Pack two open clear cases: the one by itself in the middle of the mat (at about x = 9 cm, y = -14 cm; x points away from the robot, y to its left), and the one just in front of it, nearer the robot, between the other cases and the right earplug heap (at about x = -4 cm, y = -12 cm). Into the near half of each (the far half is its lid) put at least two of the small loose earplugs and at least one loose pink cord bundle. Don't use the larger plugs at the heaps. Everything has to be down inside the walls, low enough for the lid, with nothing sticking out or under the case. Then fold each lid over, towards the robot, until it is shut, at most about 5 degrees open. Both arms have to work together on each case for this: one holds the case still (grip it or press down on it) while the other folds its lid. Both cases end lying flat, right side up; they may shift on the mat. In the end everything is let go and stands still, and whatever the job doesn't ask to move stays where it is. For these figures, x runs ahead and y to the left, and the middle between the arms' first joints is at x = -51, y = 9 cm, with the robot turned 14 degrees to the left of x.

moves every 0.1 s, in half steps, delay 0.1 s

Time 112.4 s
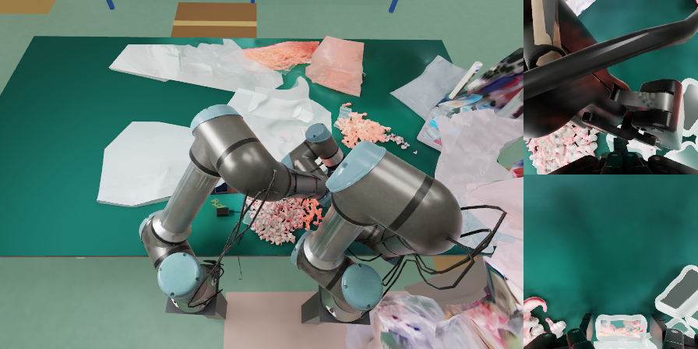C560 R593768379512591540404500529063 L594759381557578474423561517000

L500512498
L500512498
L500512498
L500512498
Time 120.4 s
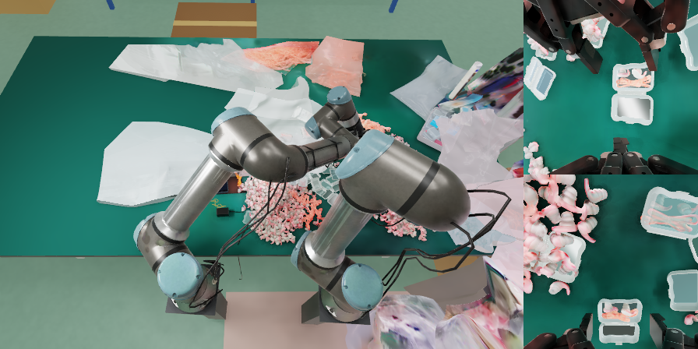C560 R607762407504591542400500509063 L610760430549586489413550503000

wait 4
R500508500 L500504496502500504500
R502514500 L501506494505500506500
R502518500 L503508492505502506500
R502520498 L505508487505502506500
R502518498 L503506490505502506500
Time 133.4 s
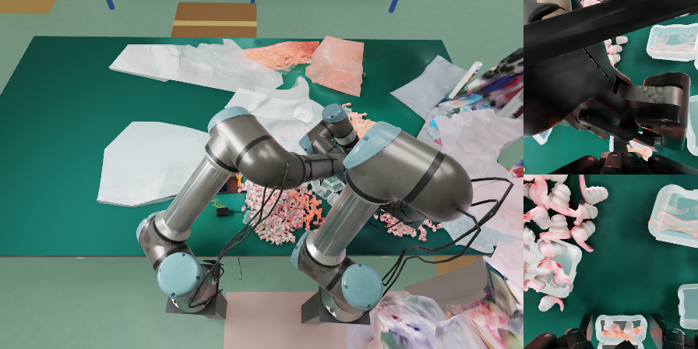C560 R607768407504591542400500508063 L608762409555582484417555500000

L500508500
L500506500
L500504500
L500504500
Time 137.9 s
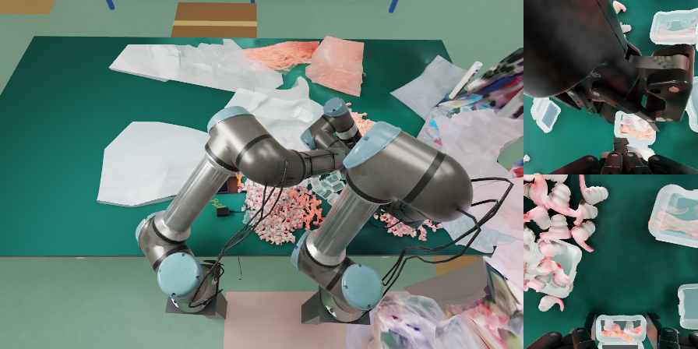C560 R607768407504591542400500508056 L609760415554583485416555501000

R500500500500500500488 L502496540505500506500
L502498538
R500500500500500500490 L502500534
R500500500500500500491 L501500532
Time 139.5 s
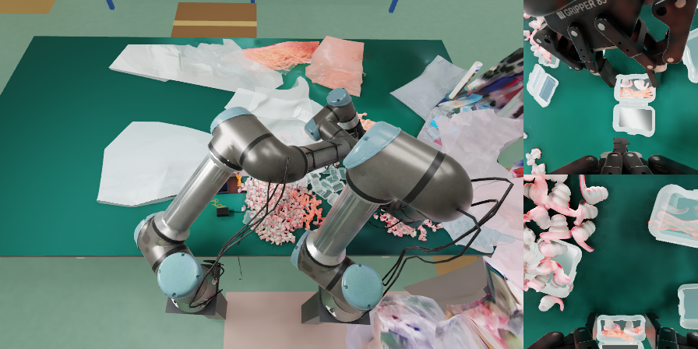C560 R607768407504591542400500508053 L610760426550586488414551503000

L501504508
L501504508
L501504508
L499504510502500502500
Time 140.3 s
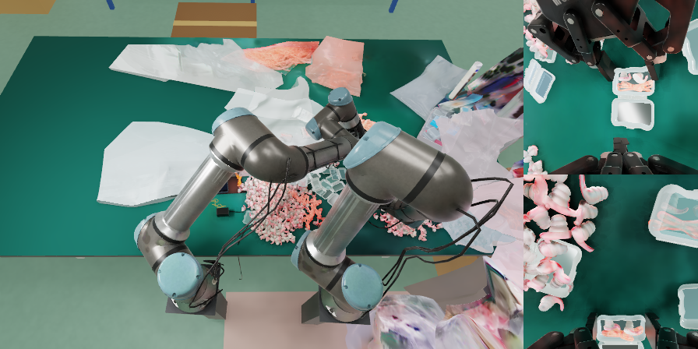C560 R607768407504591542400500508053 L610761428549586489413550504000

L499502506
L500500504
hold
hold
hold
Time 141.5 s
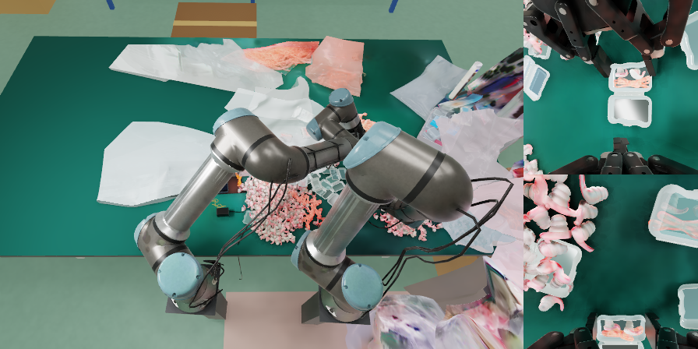C560 R607768407504591542400500508053 L610763429547588490412548505000

L501528490
L501524492
L501518492
L501512490
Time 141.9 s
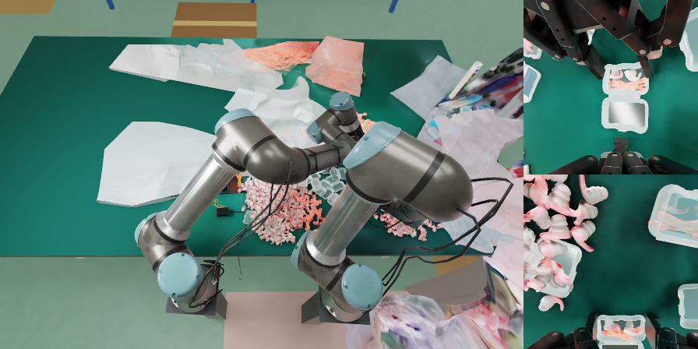C560 R607768407504591542400500508053 L610766428546588491412547505000

L500508482
L499504476
L500494478498500498500
L500480484
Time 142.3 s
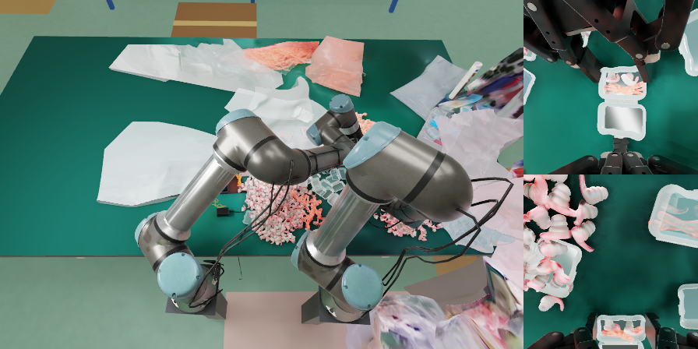C560 R607768407504591542400500508053 L610768427546588491412546505000

L501472488497500494500
L501470486495500494500
L500470484493500493500
L502470480493500493500
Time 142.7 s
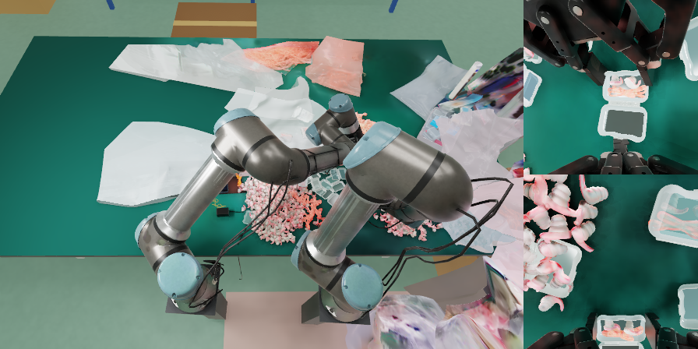C560 R607768407504591542400500508053 L610765426547588491412548504000

L502472478493500493500
L501474474493502495500
L501476472493502495500
L499478470493502495500
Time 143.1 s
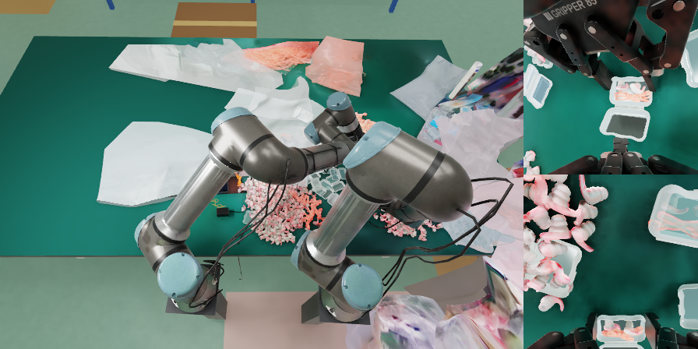C560 R607768407504591542400500508053 L610762425550586490414550503000

L499480468493500495500
L498484466493500495500
L498488464493500495500
L498492464493500495500
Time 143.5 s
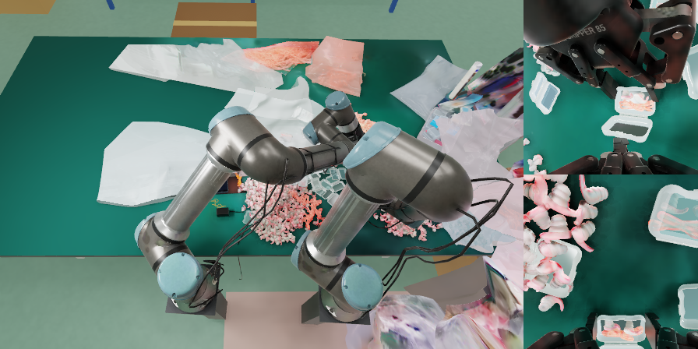C560 R607768407504591542400500508053 L609759422552585488415553502000

L499494470494500497500
L499498470494500497500
L499500472496500496500
L499502472
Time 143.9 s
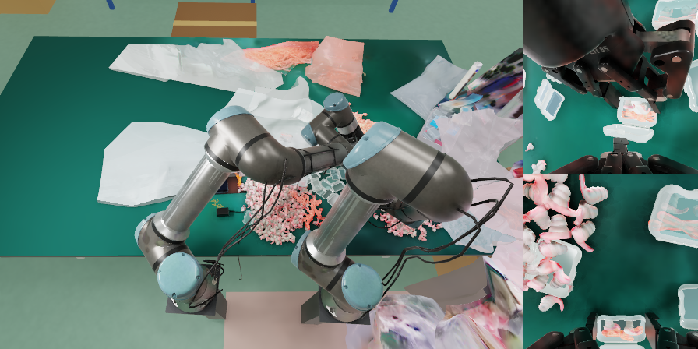C560 R607768407504591542400500508053 L609758419554583486416554500000

L499504474
L499504474
L499504476
L497506476
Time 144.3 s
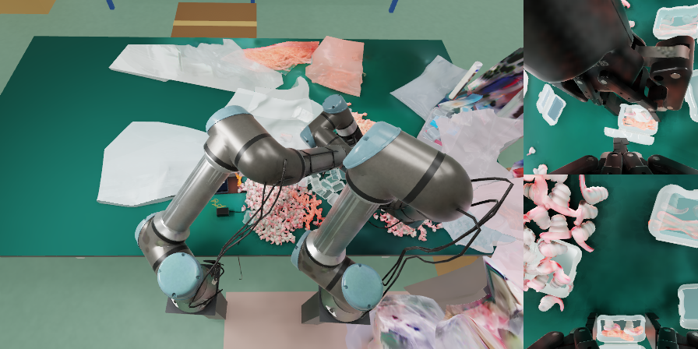C560 R607768407504591542400500508053 L609758416555582485417555500000

L500502482
L501498486
L501496488
L501496488
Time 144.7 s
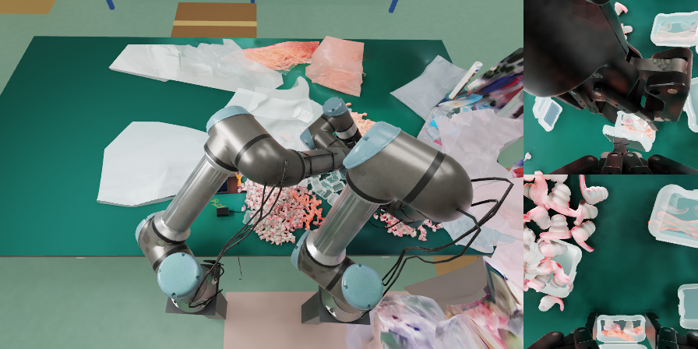C560 R607768407504591542400500508053 L609759414554583485416555500000

L501496488
L501496488
L501498488
L501498490
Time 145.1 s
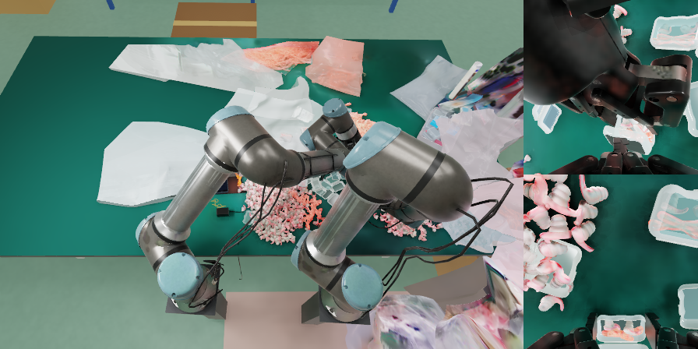C560 R607768407504591542400500508053 L609759413554583485416555500000

L501498490
L501498490
L501498490
L501498490
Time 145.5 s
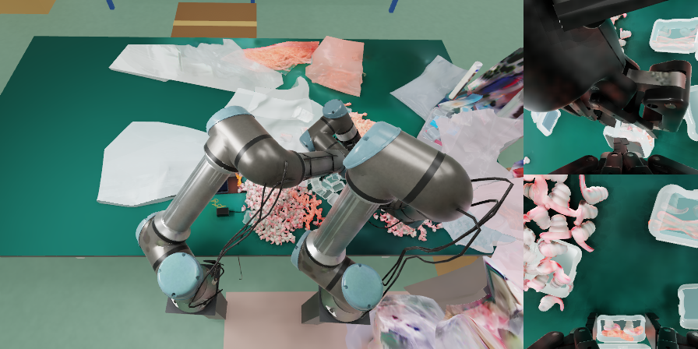C560 R607768407504591542400500508053 L608759412554583485416555500000

L501498490
L501498490
L501496490
L501496492
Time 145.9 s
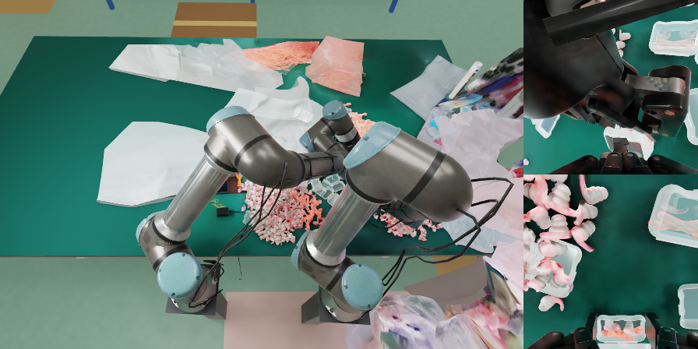C560 R607768407504591542400500508053 L608760411554583485416555500000

L501496494
L502496496
L502496496
L502496496
L502496496
hold
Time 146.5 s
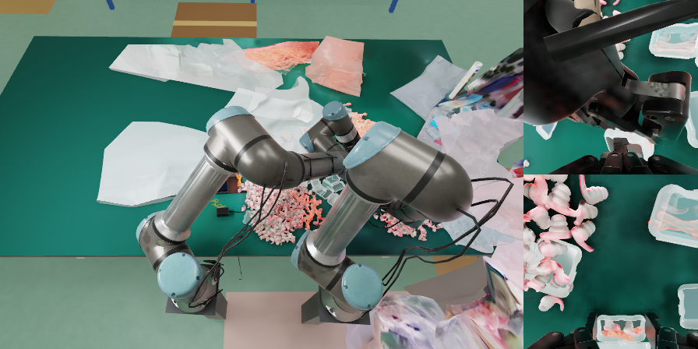C560 R607768407504591542400500508053 L608760411554582485417555500000

hold
hold
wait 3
R500500500500500500514
R500500500500500500510
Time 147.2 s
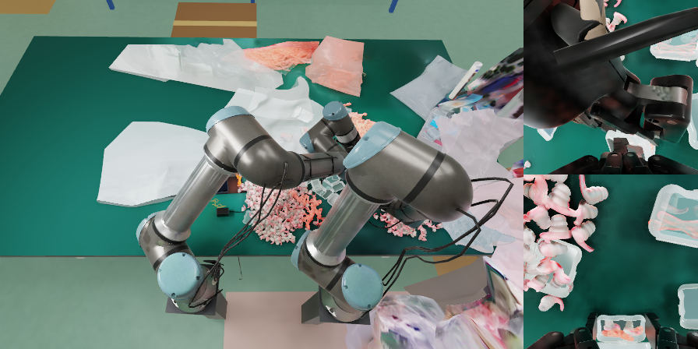C560 R607768407504591542400500508053 L609759410555582485417555500000

R500500500500500500510
R500500500500500500510
hold
hold
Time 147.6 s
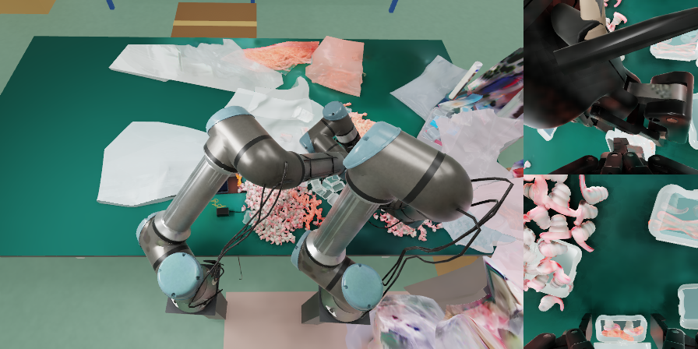C560 R607768407504591542400500508064 L609759410555582485417555500000

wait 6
L500504498
L500508496
L499510492
L499512490
L499510492
L501510492
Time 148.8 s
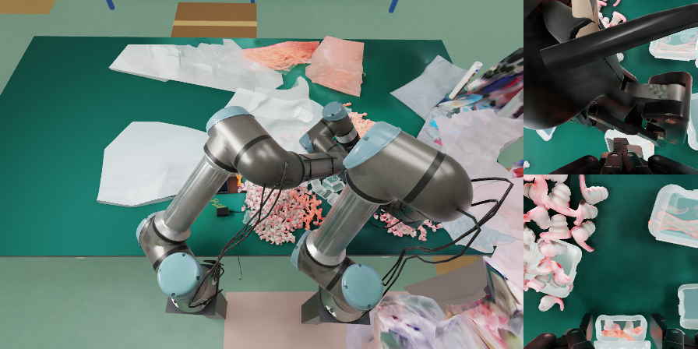C560 R607768407504591542400500508063 L608760410555582485417555500000

L501510494
L502512496
L502512496
L502512498
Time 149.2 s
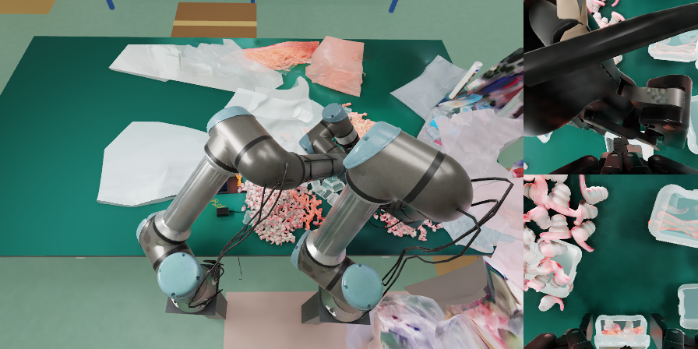C560 R607768407504591542400500508063 L608761410555582485417555500000

L500510498
L500510498
L500508498
L500508498
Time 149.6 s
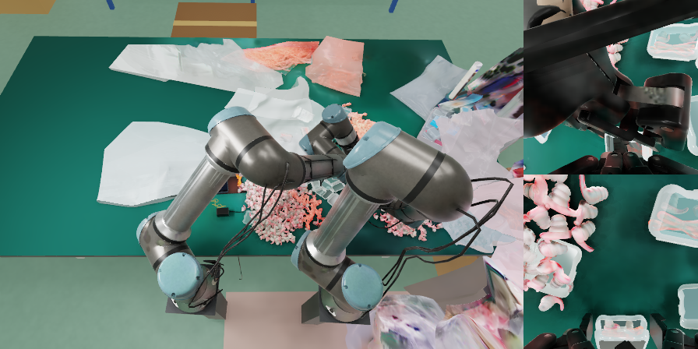C560 R607768407504591542400500508063 L608762410555582485417555500000

L500508498
L500508498
L500510500
L500510500
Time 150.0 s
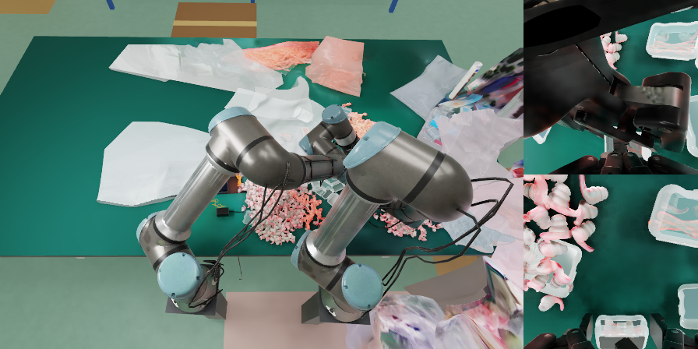C560 R607768407504591542400500508063 L608763409555582485417555500000

L500510500
L500508500
L500506500
L500506500
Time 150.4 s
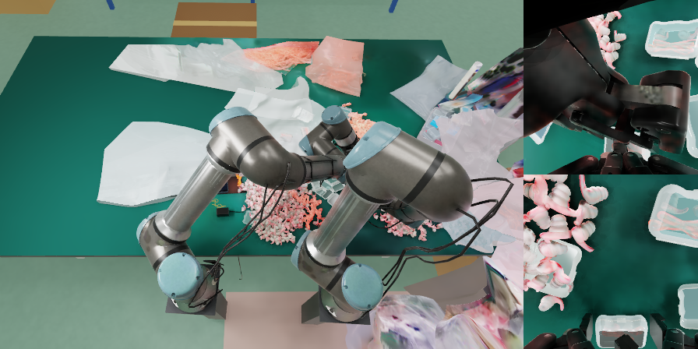C560 R607768407504591542400500508063 L609763410555582485417555500000

L500506500
L500504500
L500504500
L500504500
L500504498
L500506498
L500506498
L500506498
R500470500 L503476508
R500440500 L506444517
R500396484500500500524 L496406541498500500540
R503362470500500500524 L489368564500500498540
R503338453500500500524 L478346579500500498540
R502368460500500500524 L481376564500500498540
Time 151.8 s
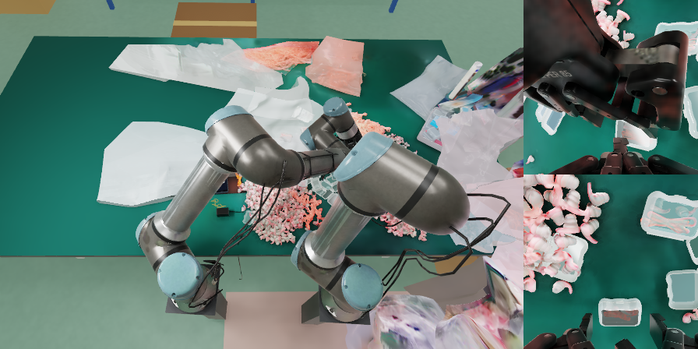C560 R607758406504591542400500508070 L608755414554582484417555500005

R501362454500500500510 L475372569500500500540
R498402466 L481406550500500500540
R499430476 L488432535500500500540
R499458486 L492458521500500500540
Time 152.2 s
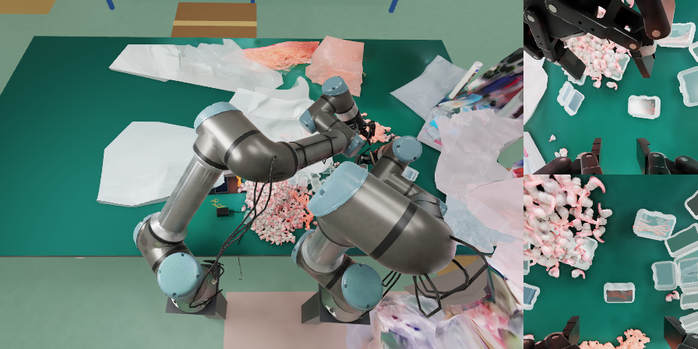C560 R608742401504591542400500508087 L606741422554582484417555499043

R499478494 L497476510500500500540
R500490498 L498486504500500498527
R502494500 L500490502500500498512
L500492500500500498507
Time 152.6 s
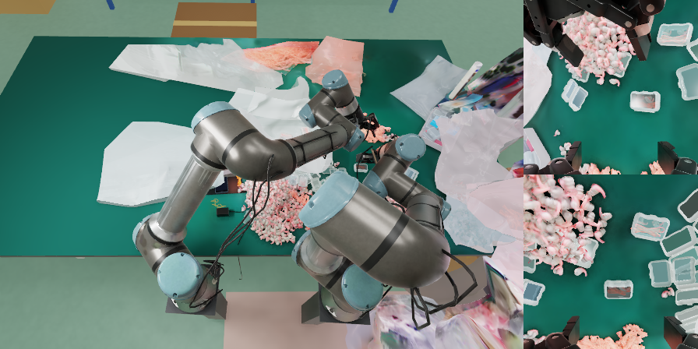C560 R607739399504591542400500508087 L605738424554582484416555499082

L500494500
hold
hold
hold
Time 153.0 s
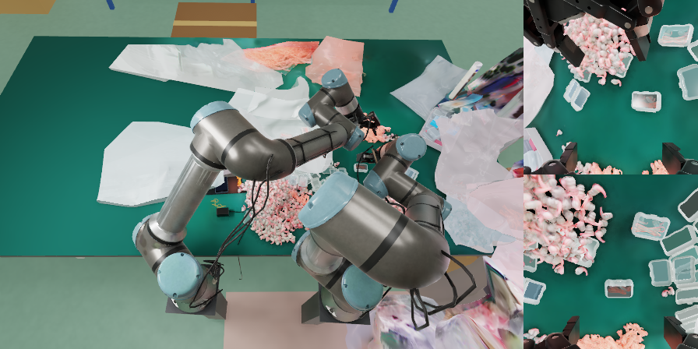C560 R608738400504591542400500508087 L605736424555582484417556499087

hold
hold
L500504500
L500504500
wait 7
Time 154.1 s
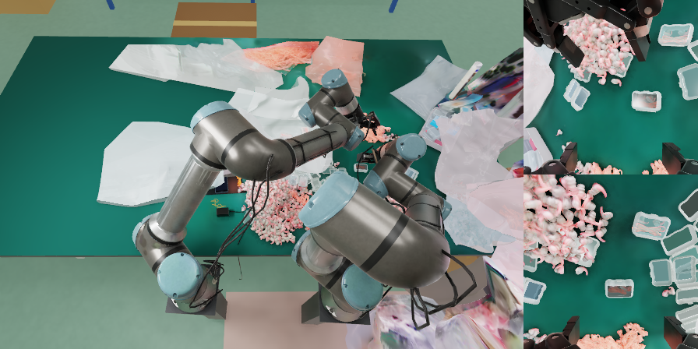C560 R608738400504591542400500508087 L605737424555582484417556499087

hold
hold
hold
hold
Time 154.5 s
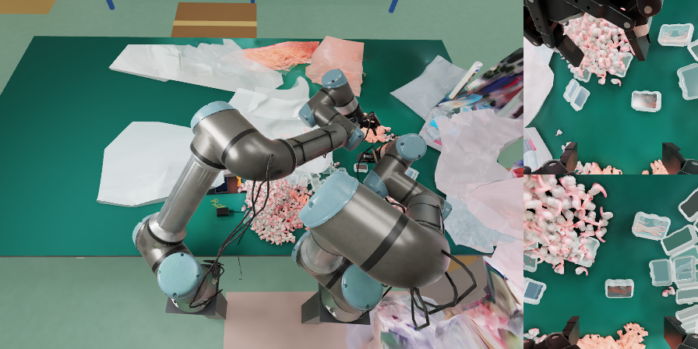C560 R608738400504591542400500508087 L605737424555582484417556499087

hold
hold
hold
hold
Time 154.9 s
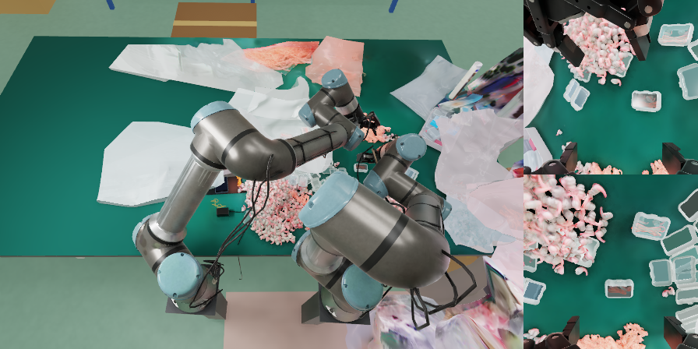C560 R608738400504591542400500508087 L605737424555582484417556499087

hold
hold
hold
hold
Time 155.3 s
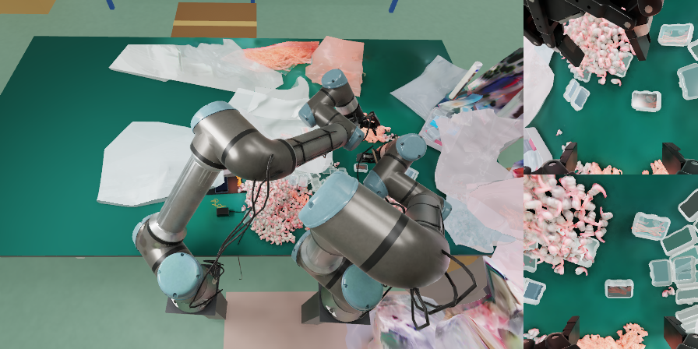C560 R608738400504591542400500508087 L605737424555582484417556499087

done
